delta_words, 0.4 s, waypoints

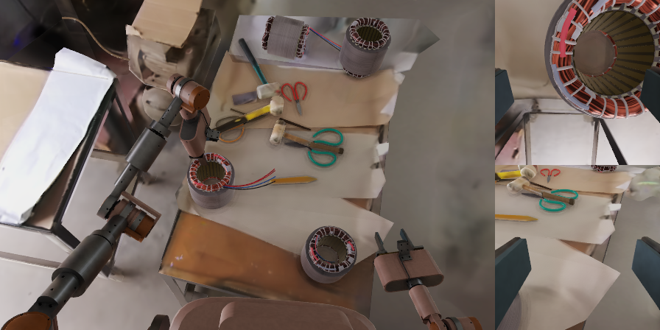R 415 1140 362, -10 43 90, 99 -4 13, 64. L -98 1124 617, 18 98 -7, -12 -5 -99, 78. Camera 1329, 2 89 45, 100 -2 0

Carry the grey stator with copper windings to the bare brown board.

R left 151 up 45 away 49 tipnear 5 ccw 22 tipright 2 close 2 L right 0
